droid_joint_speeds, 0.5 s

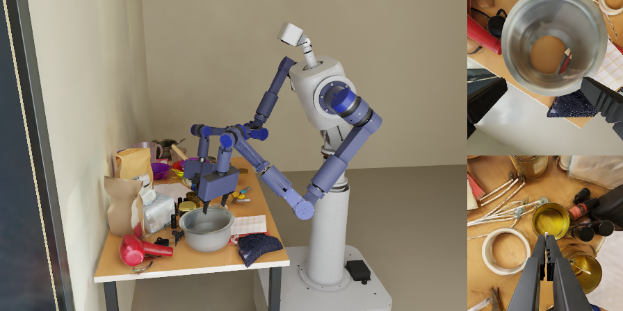R joints -38 107 67 -69 8 86 -32, 535 26 82, 16 28 -95, 87 -50 0, 2. L joints 28 80 -68 -99 -35 116 19, 479 359 185, 15 -21 -97, -80 -60 0, 81. Camera 560 1774 902, -10 -93 -34, -99 11 0

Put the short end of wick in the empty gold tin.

[0.04, 0.03, 0.02, 0.12, -0.02, -0.08, 0.00, 1.00, 0.00, 0.00, 0.00, 0.00, 0.00, 0.00, 0.00, 0.01]
